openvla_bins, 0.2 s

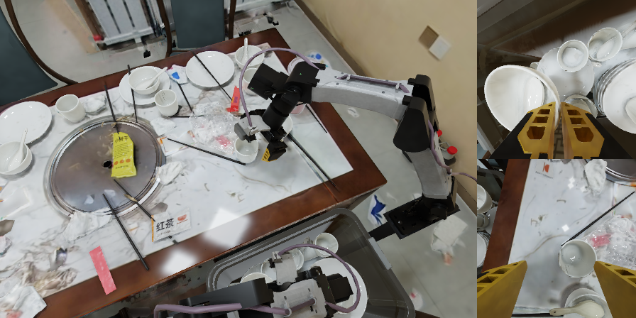R 48 -41 785, -43 65 63, -54 -74 39, 92. L 104 358 742, -21 36 91, 97 -3 23, 6. Camera 1100, 0 -47 -88

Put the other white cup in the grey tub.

125 123 130 128 128 129 251 131 133 133 127 129 127 0
